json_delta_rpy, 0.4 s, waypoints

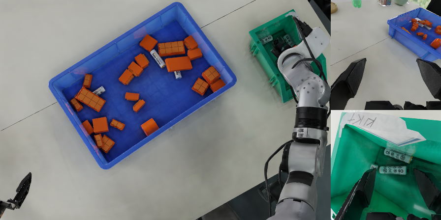R 355 -415 31, 49 -35 -80, -85 -39 -35, 58. L 353 270 111, 65 -64 -41, -63 -75 18, 82. Camera 150 7 1017, 19 -9 -98, -43 -90 0

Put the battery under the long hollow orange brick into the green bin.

{"right": {"position": {"x": 11.1, "y": 18.7, "z": 66.7}, "rotation": {"roll": -4.2, "pitch": -3.2, "yaw": 10.0}, "grip": 0.70}, "left": {"position": {"x": 0.0, "y": 0.1, "z": 0.0}}}
